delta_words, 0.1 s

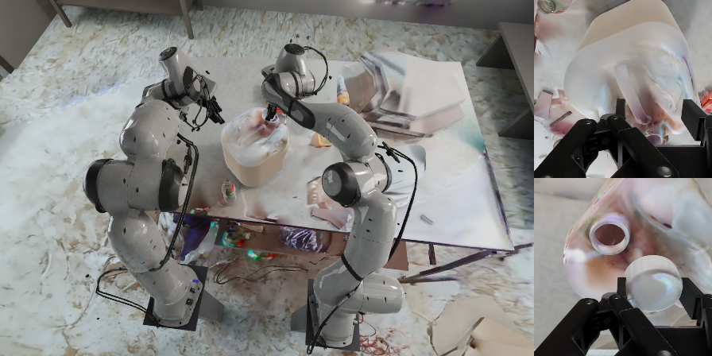R 31 984 835, -22 98 3, -12 0 -99, 55. L -169 943 781, 36 93 7, -25 3 97, 60. Camera 1358, 2 88 47, 100 -2 0

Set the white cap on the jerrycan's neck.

R left 4 down 6 away 7 tipnear 1 ccw 1 tipleft 1 close 41 L up 2 cw 1 open 1
